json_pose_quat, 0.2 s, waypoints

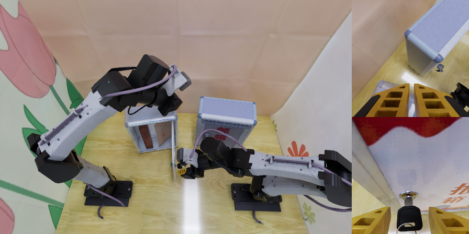R 68 6 134, 0 84 -54, 100 -1 -1, 37. L 224 17 350, 39 -57 -72, -82 -57 0, 3. Camera -163 1 873, 53 3 -85, 3 -100 -2
{"right": {"position": [0.068, 0.006, 0.134], "rotation": [0.340, -0.628, -0.615, -0.336], "gripper": 0.037}, "left": {"position": [0.224, 0.017, 0.350], "rotation": [0.175, 0.822, -0.429, 0.330], "gripper": 0.003}}

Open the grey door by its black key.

{"right": {"position": [0.069, -0.008, 0.153], "rotation": [0.342, -0.637, -0.606, -0.330], "gripper": 0.038}, "left": {"position": [0.224, 0.017, 0.351]}}
